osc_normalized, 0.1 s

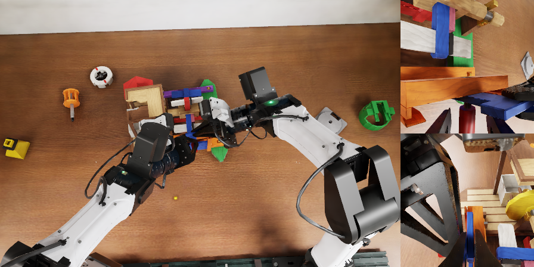R 324 23 159, -10 87 -48, 99 11 -1, 6. L 303 42 130, 52 -55 -65, 6 -74 67, 29. Camera 19 32 914, 37 -2 -93, -4 -100 0

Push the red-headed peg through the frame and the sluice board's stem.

[0.000, 0.000, 0.000, 0.000, 0.000, 0.000, 0.93, -0.013, 0.006, 0.009, 0.000, -0.004, 0.011, 0.37]
